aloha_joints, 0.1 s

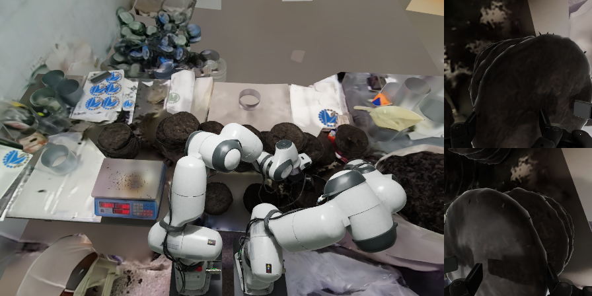R joints -95 29 31 -125 8 130 -45, 278 -524 196, 19 44 -88, -39 -79 -48, 80. L joints -9 44 -43 -120 5 162 -23, 327 -407 193, -20 -42 -88, -35 -81 47, 77. Camera -189 16 1408, 53 -1 -85, -1 -100 0
[-0.157, 0.762, -0.759, -2.091, 0.089, 2.825, -0.397, 0.86, -1.655, 0.499, 0.546, -2.179, 0.148, 2.261, -0.793, 0.89]

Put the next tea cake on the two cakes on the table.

[-0.053, 0.743, -0.860, -2.192, 0.054, 2.920, -0.373, 0.85, -1.678, 0.425, 0.634, -2.324, 0.238, 2.291, -0.847, 0.88]
